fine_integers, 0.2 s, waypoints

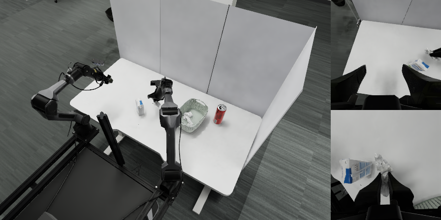R 389 52 98, 4 39 -92, 78 -59 -22, 15. L 258 333 248, 57 6 -82, 15 -99 2, 89. Camera -326 -486 1149, 51 33 -79, 54 -84 0
38921,5152,9821,-25103,-11931,-2942,1478,25823,33263,24791,-29661,-2281,-9427,8885

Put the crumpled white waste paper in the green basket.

39226,4835,10472,-25221,-11977,-3044,0,25805,33229,24781,-29635,-2364,-9414,8952
